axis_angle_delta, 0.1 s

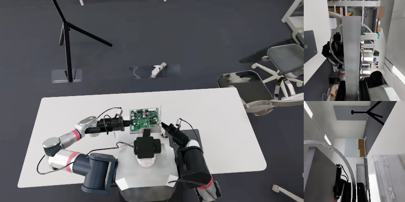R 301 -106 238, 69 72 -1, 0 -1 -100, 6. L 287 93 326, 2 -100 1, 0 1 100, 15. Camera -134 -23 1327, 50 -2 -87, -6 -100 -1

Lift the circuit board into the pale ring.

right position: 0.4 0.4 0.1; rotation: 0.40 -0.88 0.24 0.3; gripper: 0.0
left rotation: -0.51 -0.86 -0.09 0.1; gripper: 0.0
